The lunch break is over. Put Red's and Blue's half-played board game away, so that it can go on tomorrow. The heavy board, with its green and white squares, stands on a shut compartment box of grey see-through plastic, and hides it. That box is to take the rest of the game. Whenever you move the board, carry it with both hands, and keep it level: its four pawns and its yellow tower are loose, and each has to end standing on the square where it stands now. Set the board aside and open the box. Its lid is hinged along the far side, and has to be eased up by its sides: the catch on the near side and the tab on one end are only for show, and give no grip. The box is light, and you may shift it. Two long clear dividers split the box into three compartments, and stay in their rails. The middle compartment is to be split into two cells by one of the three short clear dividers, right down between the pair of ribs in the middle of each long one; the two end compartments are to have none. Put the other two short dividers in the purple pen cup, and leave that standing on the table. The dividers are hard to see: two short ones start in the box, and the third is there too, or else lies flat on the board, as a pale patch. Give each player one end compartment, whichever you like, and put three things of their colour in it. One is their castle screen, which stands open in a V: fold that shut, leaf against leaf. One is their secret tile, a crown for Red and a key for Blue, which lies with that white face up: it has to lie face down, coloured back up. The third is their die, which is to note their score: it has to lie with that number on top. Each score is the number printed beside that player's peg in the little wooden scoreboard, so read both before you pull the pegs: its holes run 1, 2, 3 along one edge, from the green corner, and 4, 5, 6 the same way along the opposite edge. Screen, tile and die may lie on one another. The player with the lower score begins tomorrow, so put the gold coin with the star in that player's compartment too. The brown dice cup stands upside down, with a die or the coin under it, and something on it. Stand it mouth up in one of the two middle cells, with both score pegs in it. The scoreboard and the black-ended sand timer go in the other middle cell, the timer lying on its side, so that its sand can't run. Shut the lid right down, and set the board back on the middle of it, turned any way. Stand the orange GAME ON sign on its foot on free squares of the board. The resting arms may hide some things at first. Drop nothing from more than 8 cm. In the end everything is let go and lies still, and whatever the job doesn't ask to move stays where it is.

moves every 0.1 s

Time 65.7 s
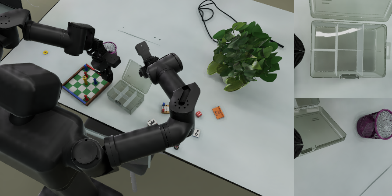C559 R495777455473580553584493554000e528695347 L454787445520597485439500420000e364701442

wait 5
R497491488 L500500500500500500514
R494482477 L500500500500500500512
R497484483 L500500500500500500510
R511487489
